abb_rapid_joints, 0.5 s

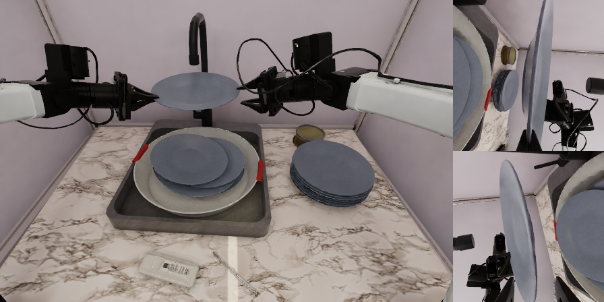R joints 31 112 103 -15 -26 79, 458 -45 303, 49 80 -36, -19 -30 -93, 37. L joints -12 100 82 -5 48 -74, 456 186 292, 47 -85 -26, 14 -21 97, 3. Camera -79 1 563, 77 -1 -64, 0 -100 2
T_ROB_R: MoveAbsJ [31.0,111.5,102.7,-14.5,-26.1,79.5], vmax, fine, tool0;
T_ROB_R: g_MoveTo 36.7;
T_ROB_L: MoveAbsJ [-11.6,100.4,82.0,-4.8,47.8,-74.2], vmax, fine, tool0;
T_ROB_L: g_MoveTo 2.9;

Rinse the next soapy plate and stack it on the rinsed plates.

T_ROB_R: MoveAbsJ [32.9,115.9,106.2,-13.9,-25.9,79.9], vmax, fine, tool0;
T_ROB_R: g_MoveTo 37.5;
T_ROB_L: g_MoveTo 0.0;
